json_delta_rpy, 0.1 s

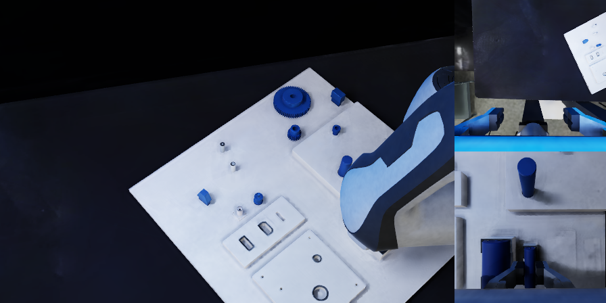R 436 -296 30, 0 0 -100, 45 -89 0, 13. L 321 258 307, -4 0 -100, 0 -100 0, 78. Camera 128 27 750, 54 -13 -83, -23 -97 0

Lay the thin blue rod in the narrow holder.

{"right": {"grip": 0.33}}
